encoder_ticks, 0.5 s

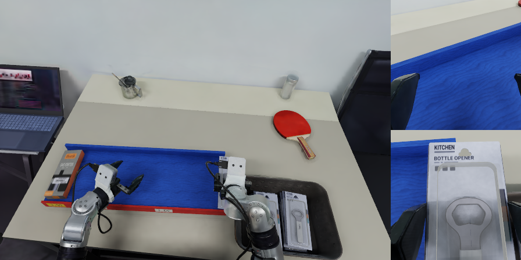R joints -45 -27 4 -10 97 69 -77, 370 -129 130, 76 0 -65, -1 -100 -2, 68. L joints -16 34 12 -12 -25 33 -29, 362 180 127, 86 -44 -24, -46 -88 -4, 80. Camera 23 -37 774, 63 4 -78, 9 -100 3
1531,1744,2090,1939,3150,2828,1171,68,1871,2438,2185,1910,1760,2427,1717,80

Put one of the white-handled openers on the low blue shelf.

1312,2020,2271,2257,2992,2696,1159,63,1871,2438,2185,1910,1760,2427,1717,80
